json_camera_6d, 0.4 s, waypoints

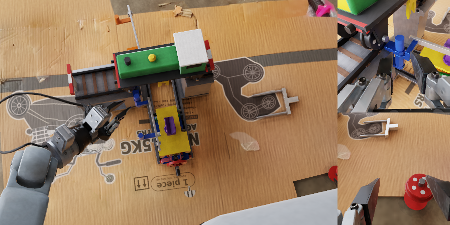R 486 179 1073, -24 -57 78, 95 -29 8, 61. L -118 -18 1063, 63 -48 61, 70 70 -16, 23. Camera 1206, 0 -27 -96
{"right": {"position": [0.486, 0.179, 1.073], "rotation": [-0.180, -0.765, -0.618, 0.954, -0.290, 0.082], "gripper": 0.061}, "left": {"position": [-0.118, -0.018, 1.063], "rotation": [0.350, -0.524, -0.776, 0.696, 0.700, -0.159], "gripper": 0.023}}

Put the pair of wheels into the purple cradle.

{"right": {"position": [0.508, 0.191, 1.079], "rotation": [-0.177, -0.765, -0.619, 0.955, -0.285, 0.079], "gripper": 0.062}, "left": {"position": [-0.119, -0.018, 1.063], "rotation": [0.352, -0.528, -0.773, 0.696, 0.700, -0.161], "gripper": 0.022}}
